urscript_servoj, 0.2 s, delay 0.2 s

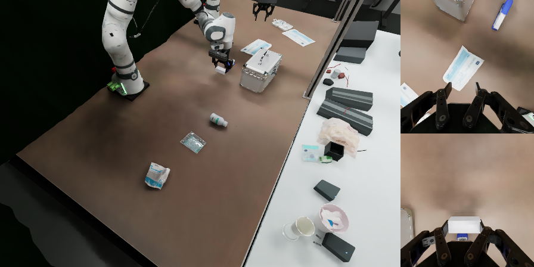R joints 46 31 -1 -115 0 145 138, 411 -98 39, -2 -2 -100, -100 3 2, 75. L joints 2 0 -25 -129 1 130 45, 484 334 220, 0 0 -100, -93 -37 0, 62. Camera 860 -1137 868, -29 50 -81, 86 51 1
servoj([0.8113, 0.5421, -0.0088, -2.0153, -0.0071, 2.5297, 2.4017]) # right
rq_move(36) # right
servoj([0.0303, 0.0021, -0.4384, -2.2592, 0.0195, 2.2634, 0.7844]) # left
rq_move(73) # left

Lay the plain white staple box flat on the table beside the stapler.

servoj([0.8079, 0.6125, -0.0011, -1.9820, -0.0196, 2.5991, 2.3627]) # right
rq_move(154) # right
